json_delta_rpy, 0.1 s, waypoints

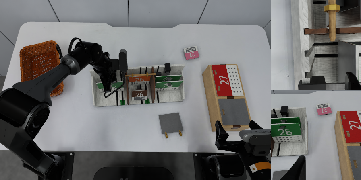R 113 -309 292, 87 2 -48, 1 -100 -1, 100. L 329 85 160, 7 -26 -96, -100 -8 -5, 20. Camera -5 3 877, 37 -1 -93, 0 -100 1

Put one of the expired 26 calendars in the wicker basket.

{"left": {"position": {"x": 0.3, "y": -4.5, "z": -9.8}, "rotation": {"roll": -0.1, "pitch": -0.6, "yaw": 0.7}}}
